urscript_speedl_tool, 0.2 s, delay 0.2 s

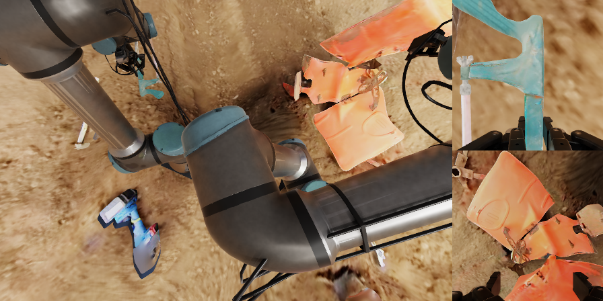R 495 377 355, 21 87 44, -91 0 42, 87. L -436 763 664, 8 100 -5, -96 7 -26, 24. Camera 995, -1 95 32, 100 1 0

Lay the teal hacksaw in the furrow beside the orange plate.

speedl(in_tool([0.000, 0.000, 0.000, 0.00, 0.00, 0.00]), a=5) # right
rq_move(0) # right
speedl(in_tool([0.040, -0.029, -0.148, 0.00, 0.00, 0.00]), a=5) # left
rq_move(255) # left
